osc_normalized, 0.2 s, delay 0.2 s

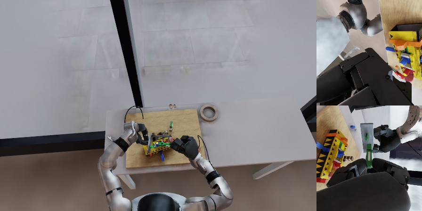R 294 -72 206, 42 86 -29, 20 22 95, 10, tips -10 68 124, -10 86 122, -47 34 57. L 315 55 169, -66 -52 -54, 72 -23 -66, 15, tips 23 67 119, 27 89 124, 51 33 44. Camera -41 -21 1173, 49 0 -87, -3 -100 -2

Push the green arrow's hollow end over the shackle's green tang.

[-0.007, 0.008, -0.036, 0.038, -0.033, 0.024, 1.00, 0.000, 0.000, 0.000, 0.000, 0.000, 0.000, 0.000, 0.000, 0.000, 0.001, 0.000, 0.004, 0.000, 0.000, 0.000, 1.00, 0.000, 0.000, 0.000, 0.000, 0.000, 0.000, 0.000, 0.000, 0.000]
